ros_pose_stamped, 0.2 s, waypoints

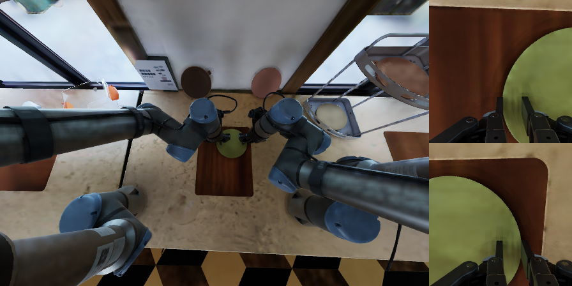R 296 -152 25, -1 16 -99, 0 -99 -16, 21. L 293 -9 25, -1 -16 -99, 0 -99 16, 21. Camera 106 1 645, 28 1 -96, 2 -100 -1
right_pose: {position: {x: 0.2959, y: -0.1523, z: 0.0254}, orientation: {x: -0.997, y: 0.000, z: 0.004, w: 0.080}}
right_gripper: {position: 0.0211}
left_pose: {position: {x: 0.2931, y: -0.0094, z: 0.0245}, orientation: {x: 0.997, y: 0.001, z: -0.005, w: 0.081}}
left_gripper: {position: 0.0211}

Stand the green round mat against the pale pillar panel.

right_pose: {position: {x: 0.2961, y: -0.1495, z: 0.0337}, orientation: {x: -0.996, y: 0.000, z: 0.004, w: 0.092}}
right_gripper: {position: 0.0209}
left_pose: {position: {x: 0.2931, y: -0.0113, z: 0.0339}, orientation: {x: 0.996, y: 0.001, z: -0.002, w: 0.092}}
left_gripper: {position: 0.0206}
